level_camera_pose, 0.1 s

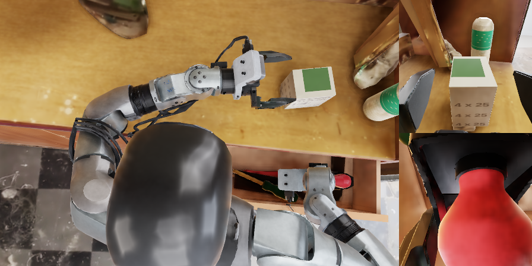R 298 761 5, 34 94 2, 5 -4 100, 46. L 170 552 195, 100 2 4, 4 1 -100, 78. Camera 863, 0 99 16, 100 0 0
R575690251534594502505496600046 L543638299600502504504501400078

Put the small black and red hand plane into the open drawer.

R577693249545589495507502600000 L543638299600503504504502400078
